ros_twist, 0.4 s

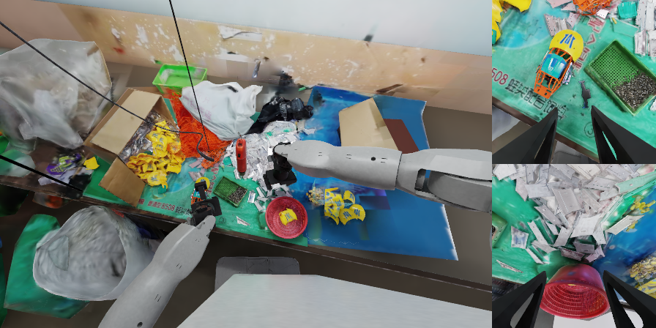R 451 -70 91, -19 -3 -98, 25 -97 -2, 78. L 370 223 92, 45 14 -88, 27 -96 -1, 45. Base. Head 0 64. Camera 163 57 897, 44 1 -90, 1 -100 -1

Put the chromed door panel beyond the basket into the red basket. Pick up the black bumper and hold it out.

right_twist: {linear: {x: -0.039, y: 0.020, z: -0.077}, angular: {x: -0.10, y: 0.26, z: -0.03}}
right_gripper: {position: 0.078}
left_twist: {linear: {x: 0.000, y: -0.085, z: -0.088}, angular: {x: -0.04, y: -0.02, z: 0.25}}
left_gripper: {position: 0.046}
cmd_vel: {linear: {x: 0.000, y: 0.000}, angular: {z: 0.000}}
head: {pan: 0.00, tilt: 0.00}
